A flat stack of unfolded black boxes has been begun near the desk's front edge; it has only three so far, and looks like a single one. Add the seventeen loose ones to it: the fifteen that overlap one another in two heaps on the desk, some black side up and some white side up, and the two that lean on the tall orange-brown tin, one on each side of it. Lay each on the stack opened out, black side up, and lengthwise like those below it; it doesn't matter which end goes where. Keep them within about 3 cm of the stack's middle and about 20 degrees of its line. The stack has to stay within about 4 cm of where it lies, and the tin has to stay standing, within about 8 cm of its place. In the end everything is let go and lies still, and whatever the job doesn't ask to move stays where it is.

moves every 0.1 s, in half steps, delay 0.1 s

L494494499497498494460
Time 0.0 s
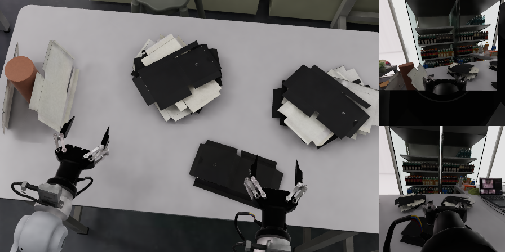C569 R548736324515522596599497485086e557740165 L441749351523525594596508474087e396746195

L488486498494498489460
L462492491493496483463
L437506487491492477481
L435516487489492481492e480482477
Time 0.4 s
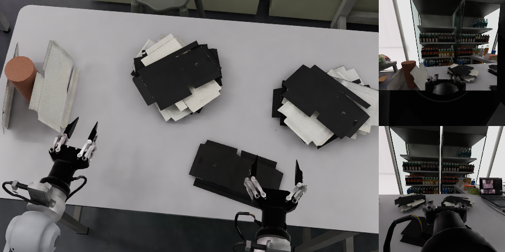C569 R548736324515522596599497485086e557740165 L435748350524527593597495476042e396745193

L433516488489494481500e471478480
L427518487489494481500
L421520486489492481500
L429518486489492481500
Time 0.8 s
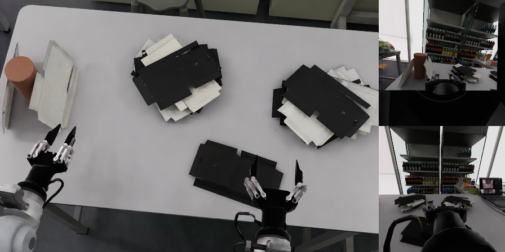C569 R548736324515522596599497485086e557740165 L422751347525531592596479481040e393741188

L438516489491492483500e482482485
L448514492494492487500e474480488
L456516492493494491500
L469512493495496493500
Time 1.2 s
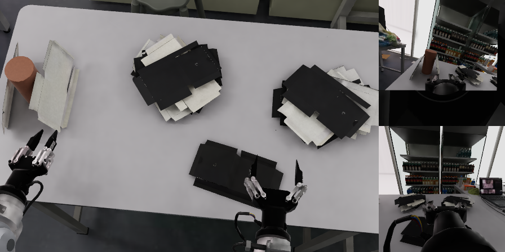C569 R548736324515522596599497485086e557740165 L413753345524532591594469486040e391739186

L479512495497498494500
L487516496497498494500e479488497
L490518498495498495500e478486499
L493522497
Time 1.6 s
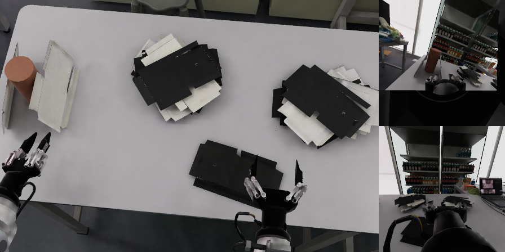C569 R548736324515522596599497485086e557740165 L409755345524533591593464488040e390738185

L494520499497498496500
L494518499497498494500
L498514498e486490500
L500508498e484490500
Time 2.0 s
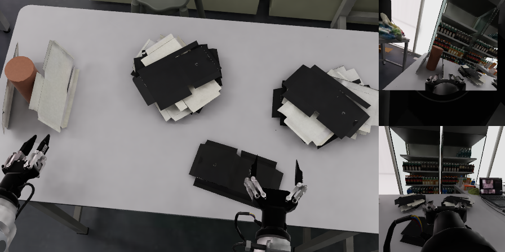C569 R548736324515522596599497485086e557740165 L408758345524534591592461490040e388737185

L500508498
L500506498
hold
hold
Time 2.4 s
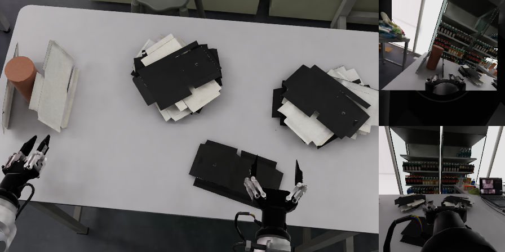C569 R548736324515522596599497485086e557740165 L408758344524534591592461490040e387736185

hold
R504496501501502508460 L505504509
R509490505502502514460 L509508521
R528498512506504525460 L510508529
R543508518507506535466 L508510529498500500500
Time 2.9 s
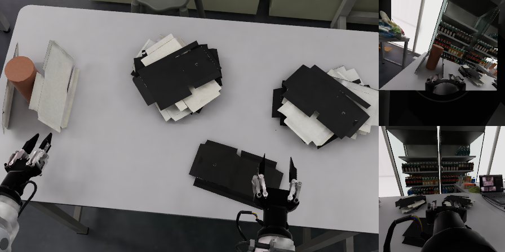C569 R550735325513522597598508485046e556741165 L409760347524534591592461490040e386737188

R562520523505508534478e498508514 L509512531e483506535
R571518528505508532488e511510523 L509510535e481504537
R558514524503506522500 L508510527
R558512524503506522500 L508508523500500500488
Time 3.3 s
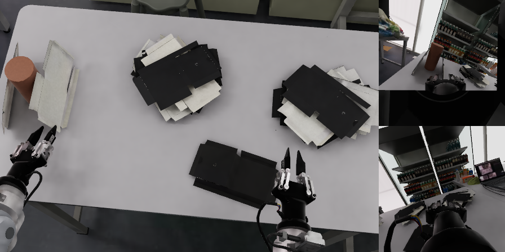C569 R561739329513522597593531481024e555743168 L411762353524535590592461491040e385739194

R562514525504506526500 L508508523500500500488
R564514525504506524500e516508524 L506506523500500500491
R564516525502506524500e520506527 L502504514500500500469
R569514528502506526500 L501500504500500500471e487494506
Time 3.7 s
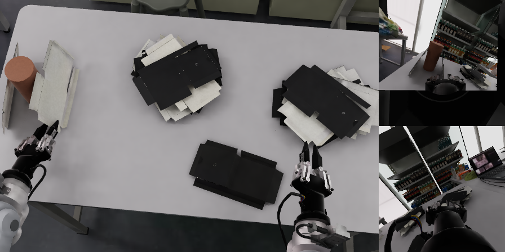C569 R572742334511523597585548479024e555745173 L412763357524535590591461491019e384740198

R562512525504506524500 L500500500500500500481e484490502
R564514525504506524500
R567518526504504528500e515508534
R564514525504506524500e519506534
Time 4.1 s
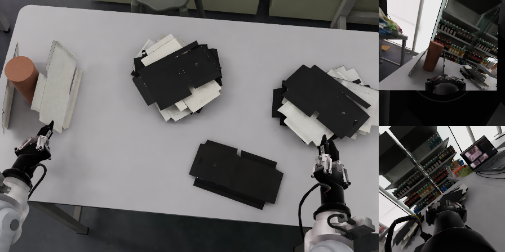C569 R584745339510522597573564478024e557747179 L412763357524535590591461491000e383740198

R566514524501506522500
R567514528502506528500
R566512524504506524500
R562514525504506526500 L510482500
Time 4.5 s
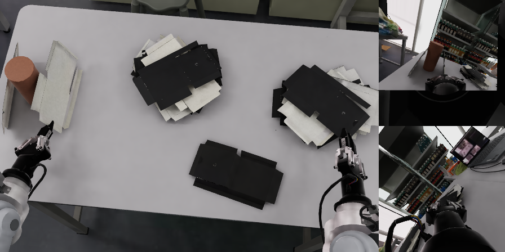C569 R595748343509522597562575477024e559748186 L412763357524535590591461491000e383739198

R567518526502506530500e524500541 L522466499
R560512523504506524500e529496532 L526460498e488494504
R556518520502506526500 L520456499505508507500e465478509
R550522521503506534500 L514452498506518515500
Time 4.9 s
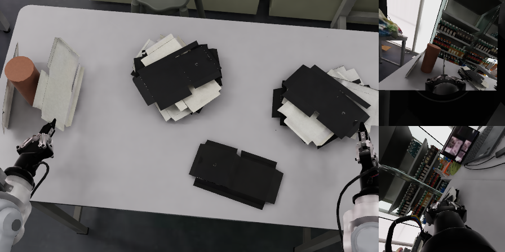C569 R606751348508522597546586477024e562749193 L415758356524536590592461490000e381738199

R543534516502506530500 L516464498509524521500
R526548510501504522500e510498513 L514482498514526526500
R511536504500502512500e516494498 L519498495516526526500
R504518501 L523506492516526524500
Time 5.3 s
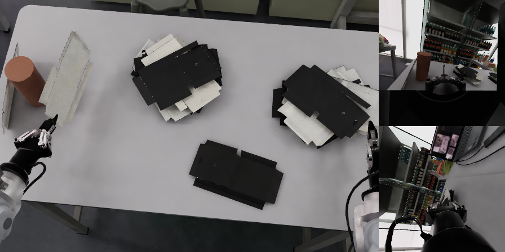C569 R612757351507521597528593477024e563750198 L419751356534532588593477472000e372732201

L531504491518526524500
L533504491520526523500
Re515492490 L541504490521526521500
Re517492489 L545504489523526519500
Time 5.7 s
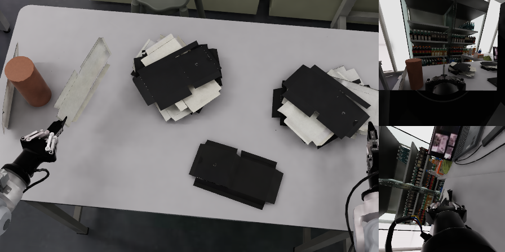C569 R613758351507521597527594477024e565749197 L426751354546525585588501452001e365726205

L549500491525524518500
L549500491527524518500
L553500490527524516500
L551502490527522516500
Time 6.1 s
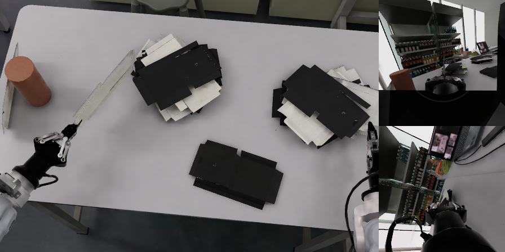C569 R613758351507522597528593477024e566748197 L437750352558516580577523440001e364726209

L553500490527522518500
Re513492492 L553500490527522518500
Re515492492 L555498490527522518500
L555500490525522518500
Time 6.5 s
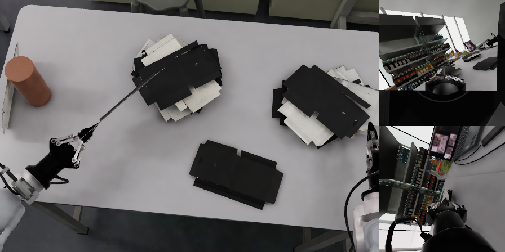C569 R613758351507522597527593477024e567748196 L446750350567509573564542436001e365727213

L557498489525522520500
L557496491525522520500
L557496489525522520500
L557496489526522522500
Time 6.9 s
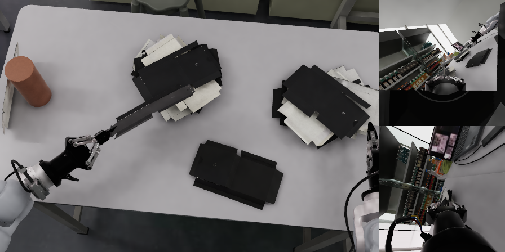C569 R613758351507522597528593477024e568747196 L459749347578507562543565438001e366729221

L557498489524522523500
L557494491524522523500
L557496491524522523500
L557494489524522523500
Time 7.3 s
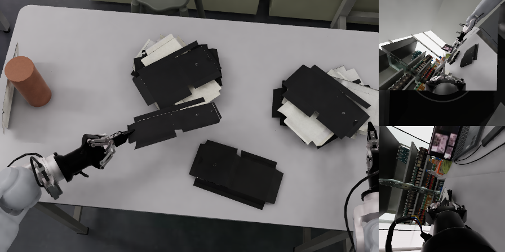C569 R613758351507522597528593477024e568747196 L471749344585512551522581445001e367731228

L555496490524522523500
L555494490524524523500
L555492490523524521500
L553492492525524520500
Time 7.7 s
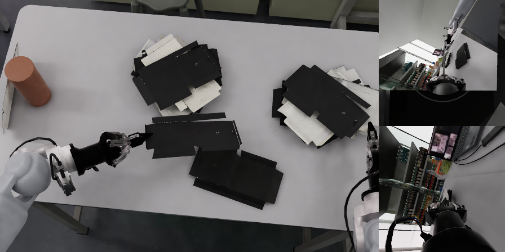C569 R613758351507522597528593477024e568747196 L480749342590518541502590456001e369731236

L549496491525526518500e505488558
L542494494525524517500e500482557
L522498499516514512500
L520498497515514508500
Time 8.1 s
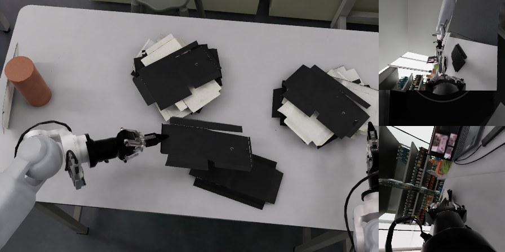C569 R613758351507522597528593477024e568747196 L489748340593523529485595473001e371730246

L521500495520518509500
L520496499517516506500e492474542
L516496502517514506500e486466544
Re507496495 L510506499520518509500
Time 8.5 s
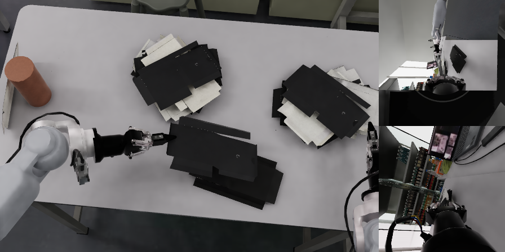C569 R613758351507522597528593477024e568747196 L493748339594524522478597487001e371728252

Re507496495 L512500498519518505500
L510504502517514504500e488458542
L506514499517514504500
L502516500513510504500
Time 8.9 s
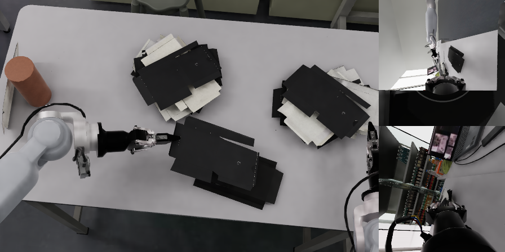C569 R613758351507522597528593477024e569747195 L495748338596525514475597503001e370722259

L500510500505504503500
Le494484511
Le493486509
hold
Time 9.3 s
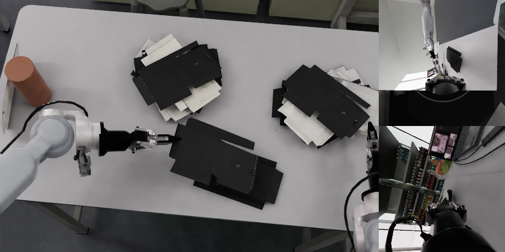C569 R613758351507522597528593477024e569747195 L496750338596526512473596508001e369719262

hold
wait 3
R501506506 L527496490500502500500
R500514512500500502500 L553494478500504500500
R501512510 L551490474
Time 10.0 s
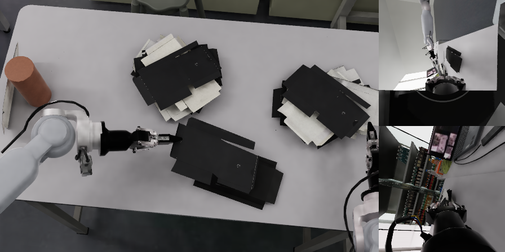C569 R613759351507522597527593477024e569747196 L498750338596527512472596508001e369718263

R501508510 L551496474500504498500e506482527
R502510512498500502500 L557504475500504500500e509480535
R500508512 L556506467500506500500
R500506526 L528530484
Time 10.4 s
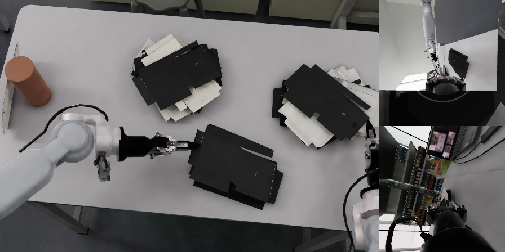C569 R613762353507523597526594476024e569747198 L509749333596526510473596508001e372718268

R500504540 L502558498
R503500544 L488574504e506496511
R502500540 L490566503e505488518
R502500524500500500476 L490558503
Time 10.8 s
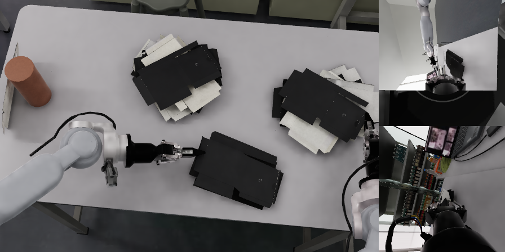C569 R613763360507523597526594476024e570747204 L510759332597524509475596508000e375719269

R500498510500500500476 L493554505
R500500502500500500485 L498546500
L500544498e508494515
R498472502 L500528498498502502520e503484520
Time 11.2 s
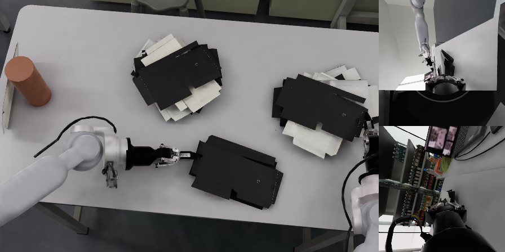C569 R614763362507523597526594476000e571747206 L509768333596525509474596508000e376720270

R498444502 L500514498498502502520
R500418502 L498502502500500500517
R502414502 L498502500500500500505
R502418502 L496502499e496482513
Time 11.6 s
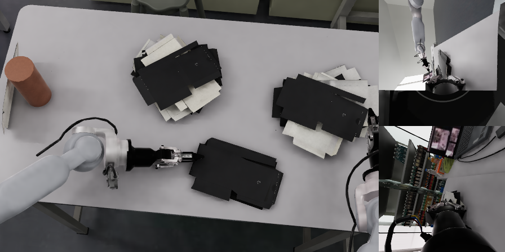C569 R613754362507524597525594475000e572747206 L509771333596526508474596508019e376718273

R493420493504494499500 L476502504e488472512
R483422484502488500500 L457502508
R485434482500490500500 L453504511
R471460470500488500500e531480461 L463494510500496500505
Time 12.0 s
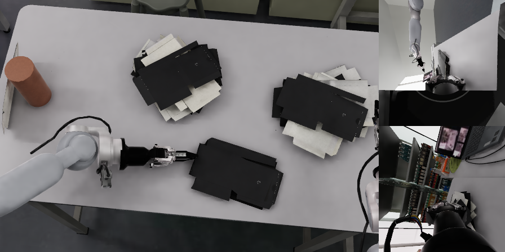C569 R611739360501523597526594477000e575745205 L504770334596525508474596508019e374714274

R453484454500486500500e527478437 L471482508500494500505
R445500445498486498500 L473474508500492500500e471464496
R460498463500490500500 L482480505e480466503
R462498463500490500500e517480451 L479488511502490502500
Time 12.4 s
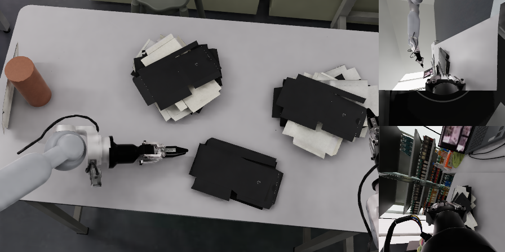C569 R603736352493523597527594479000e579742196 L498767336596526513474596506023e369710272

R455504454500488500500e521472438 L475486522502480500500
R444512448498486498500 L470486527500476500500
R460510463498490500500 L480490517500484500500
R462504463500490500500e515474453 L475488524500484500500
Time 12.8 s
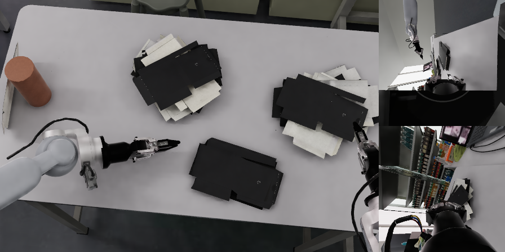C569 R593737343484524596529594481000e581737184 L493765342593526526472596503023e364706268

R455506454500488500500e518464443 L463486540500478500500
R443514446498486500500 L453484548502476500500
R460508462500490500500 L470488529502484500500
R462506463500492500500e514466459 L468490531500484500500
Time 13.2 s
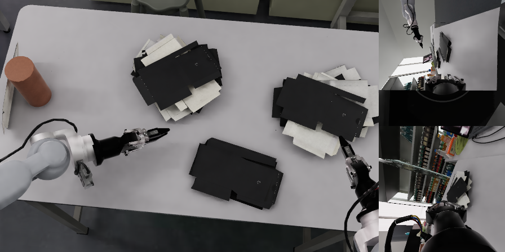C569 R585738336477524594530594484000e583733176 L486763349589525539472596500023e362704266

R455508456500488500500e521456452 L463486540500478500500
R441516446498484500500 L453484550502474500500
R460512462498490500500 L470488529502484500500
R472516472498490500500e521464477 L468490531500484500500
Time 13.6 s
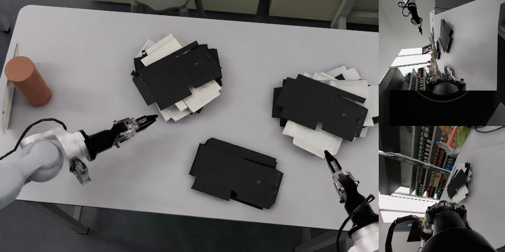C569 R575741327469524592530594486000e585725168 L478760358581525553473596497023e359702263

R472522474500486500500e534456483 L458486545500476500500
R474534472498486498500 L453484550502474500500
R485528482496492499500 L474490526500486500500
R495512493e526470498 L477492522500486500500
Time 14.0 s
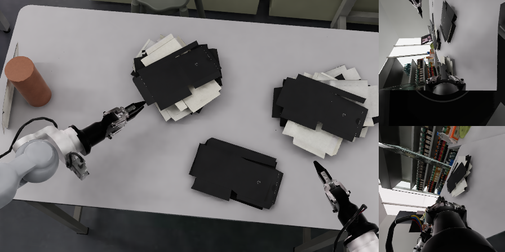C569 R571744323462524590532594489000e588720165 L471758366573525563473596493023e358702261

Re533466501 L474488526500482500500
R497504496 L475490524500484500500
R498502498 L483490519502488500500
L484494515502490500500
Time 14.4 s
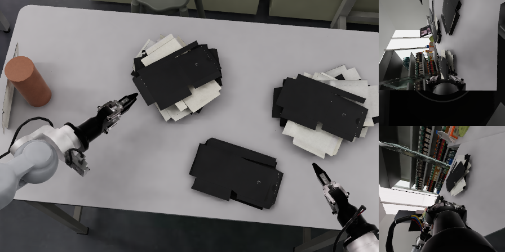C569 R571745322462525589532594488000e592716165 L466756371565525572474596490023e357701261

Re519478503 L489496510500492500500
Re521474503 L493502507500492500500
R498504498 L495506505500492500500
L498512502500492500500
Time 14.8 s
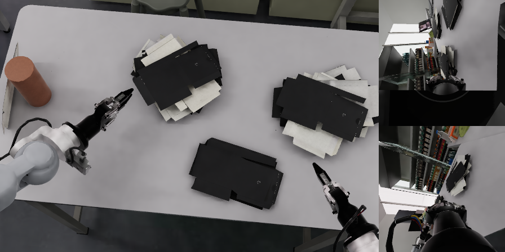C569 R570745322461525589532594488000e594714165 L463756374560524576475596489023e357702260

L500512502500492500500
L500512502500494500500
Re514484502 L502506500
Re512484502 L502502498
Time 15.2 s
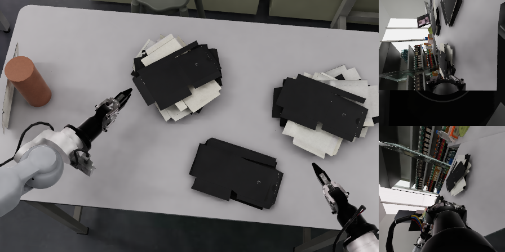C569 R570744323462524589532594488000e595713166 L463758374557524579475596488023e358703260

L502502500
Le501508494
hold
hold
